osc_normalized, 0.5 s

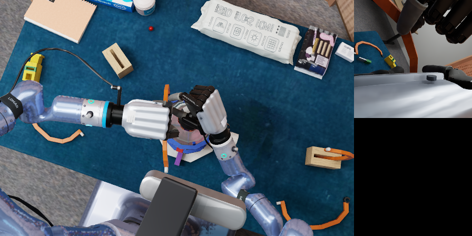R 400 59 366, -20 97 -14, 47 22 85, 28, tips -23 82 133, -28 128 133, -29 84 76, -47 87 73, -63 88 64. L 340 57 383, 1 -31 -95, 4 -95 31, 11, tips 31 93 129, 37 124 129, 36 85 76, 53 87 71, 71 91 66. Camera 214 -22 1363, 16 6 -99, 35 -94 0

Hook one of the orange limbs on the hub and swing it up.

[-0.013, 0.073, -0.013, 0.000, 0.000, 0.000, 0.47, 0.000, 0.000, 0.000, 0.000, 0.000, 0.000, 0.000, 0.000, 0.000, 0.000, 0.000, 0.000, 0.000, 0.000, 0.000, 0.002, 0.001, 0.001, 0.000, 0.000, 0.000, 1.00, 0.000, 0.000, 0.000, 0.000, 0.000, 0.000, 0.000, 0.000, 0.000, 0.000, 0.000, 0.000, 0.000, 0.000, 0.000]
